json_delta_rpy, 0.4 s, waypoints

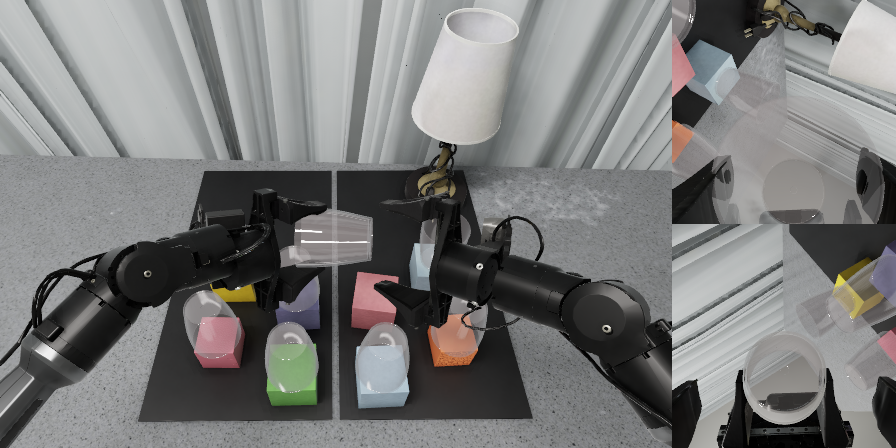R 286 -58 279, 56 75 -35, -53 1 -85, 99. L 306 36 270, 59 -72 -37, 51 -2 86, 74. Camera -22 4 699, 63 1 -77, 1 -100 0

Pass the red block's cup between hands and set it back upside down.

{"right": {"position": {"x": -6.1, "y": 0.4, "z": 5.2}, "rotation": {"roll": 0.7, "pitch": 0.0, "yaw": 0.8}, "grip": 1.00}, "left": {"position": {"x": 2.3, "y": -0.9, "z": -2.3}, "rotation": {"roll": -0.1, "pitch": 0.8, "yaw": 0.4}, "grip": 0.67}}
